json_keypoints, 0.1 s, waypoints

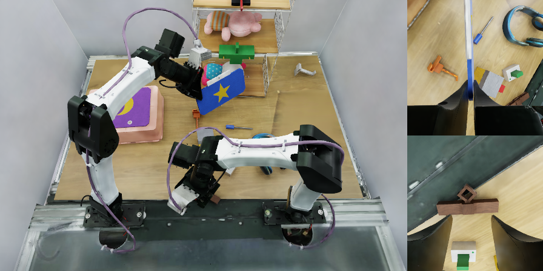R 65 8 78, -29 24 -93, 57 82 3, 55. L 369 4 194, 16 -69 -70, -77 -53 35, 5. Camera -167 -19 861, 49 2 -87, -1 -100 -2
{"right": {"points": [99.6, -19.8, 189.3, 43.5, -22.5, 76.8, 86.3, 39.4, 79.1]}, "left": {"points": [349.9, 87.7, 278.4, 359.2, -2.2, 198.5, 378.4, 10.9, 189.9]}}

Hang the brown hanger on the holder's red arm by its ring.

{"right": {"points": [95.3, -20.2, 187.2, 33.5, -26.2, 77.8, 73.4, 37.7, 77.7]}, "left": {"points": [359.1, 77.9, 217.0, 365.6, -12.3, 137.5, 381.1, -2.3, 129.9]}}
